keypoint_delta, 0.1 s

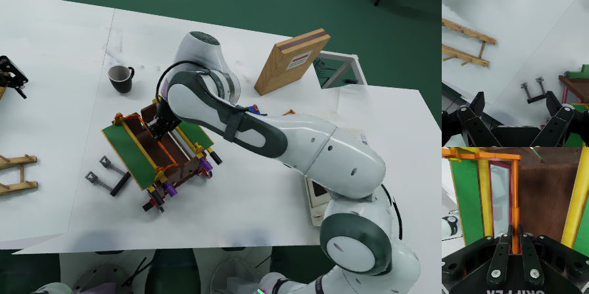R -79 646 329, -32 91 -28, 68 42 60, 11. L -417 514 315, 0 100 0, 76 0 65, 85. Camera 868, 17 89 43, 98 -19 0

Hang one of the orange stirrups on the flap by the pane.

R504499502507505507492495493 L500500500500500500500500500
